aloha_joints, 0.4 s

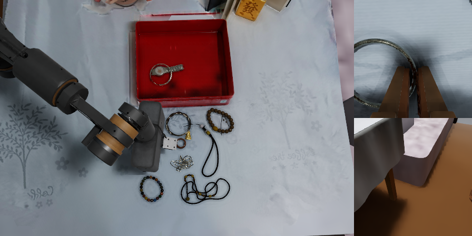R joints 111 -85 67 140 -27 -57 -158, 352 -427 95, 93 0 -38, 0 -100 2, 72. L joints -33 105 -2 -49 -79 83 -31, 532 35 13, 8 -6 -99, -54 -84 1, 4. Camera 501 -93 762, 15 22 -96, 90 -44 3
[-0.576, 1.833, -0.037, -0.853, -1.385, 1.454, -0.549, 0.06, 1.943, -1.480, 1.173, 2.445, -0.476, -0.996, -2.764, 1.00]

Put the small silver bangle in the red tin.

[-0.682, 1.826, -0.098, -0.861, -1.440, 1.546, -0.547, 0.00, 1.943, -1.480, 1.173, 2.445, -0.476, -0.996, -2.764, 1.00]
